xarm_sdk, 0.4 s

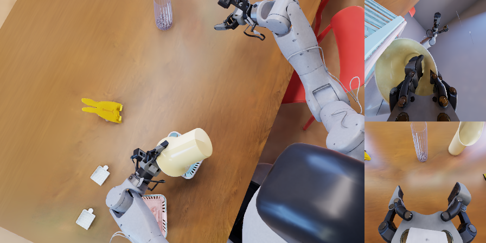R 539 -484 223, 78 13 -61, 17 -99 0, 121. L 422 9 163, -3 -100 8, 72 3 69, 8. Camera 288 103 1368, 11 -16 -98, -81 -59 0
right.set_servo_cartesian([539.4, -484.3, 223.1, 179.8, -52.1, 9.7])
right.set_gripper_position(850)
left.set_servo_cartesian([422.3, 8.8, 163.3, 83.5, 46.0, -6.6])
left.set_gripper_position(55)

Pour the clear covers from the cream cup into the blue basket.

right.set_servo_cartesian([539.4, -484.2, 223.0, 179.7, -52.1, 9.7])
left.set_servo_cartesian([425.7, 1.0, 180.6, 87.0, 42.1, -5.2])
left.set_gripper_position(0)
